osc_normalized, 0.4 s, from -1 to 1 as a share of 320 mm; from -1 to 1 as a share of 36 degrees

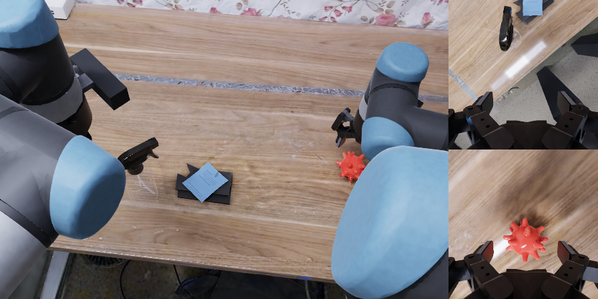R 543 -224 68, 1 0 -100, -65 -76 -1, 85. L 334 252 302, 2 2 -100, -66 -75 -2, 85. Camera 13 8 877, 54 5 -84, 10 -99 0

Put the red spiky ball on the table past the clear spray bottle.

[-0.002, 0.000, -0.065, 0.000, 0.000, 0.000, -0.99, 0.000, 0.000, 0.000, 0.000, 0.000, 0.000, -1.00]
